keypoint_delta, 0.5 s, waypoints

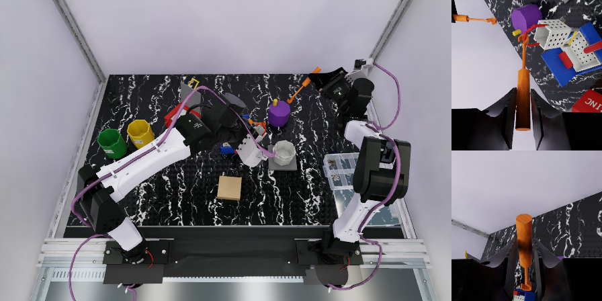R 294 711 706, -34 0 94, 64 73 23, 16. L 47 685 495, 59 67 45, -54 74 -40, 16. Camera 952, -1 86 51, 100 1 0

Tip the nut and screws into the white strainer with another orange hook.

R500500500510511504490488497 L434492522541466495522486478
